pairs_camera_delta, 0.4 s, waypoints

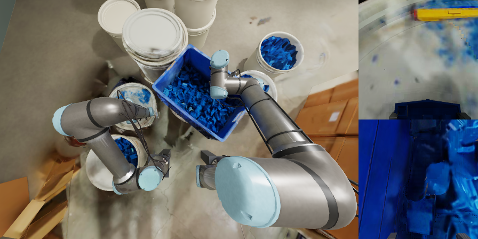R 276 -252 717, 33 2 94, -52 84 17, 63. L -530 -81 1020, -47 14 87, -6 -99 13, 61. Camera 1308, -1 -13 -99

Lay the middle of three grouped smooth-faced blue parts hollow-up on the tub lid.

R: position x=+0 y=+0 z=+0 rotation rx=-0.1 ry=+0.0 rz=-0.1 grip=+1 | L: position x=+0 y=+1 z=+5 rotation rx=+0.0 ry=+0.0 rz=-0.1 grip=-40
